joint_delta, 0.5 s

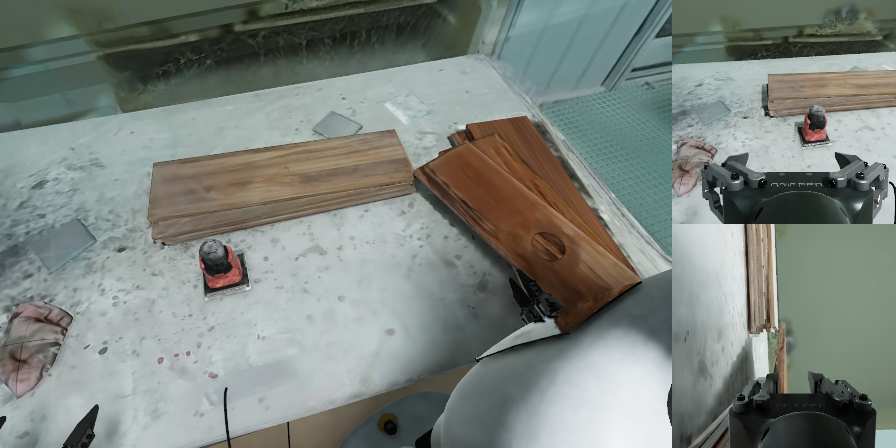R joints -135 79 24 110 -74 -14 51, 192 -269 131, 99 -17 -2, 1 -4 100, 35. L joints 142 -52 -112 -122 -53 35 51, 304 451 336, 75 -33 -58, -40 -92 1, 102. Camera 88 196 809, 49 -27 -83, -50 -87 -1

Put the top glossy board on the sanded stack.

R542472451463532430528499
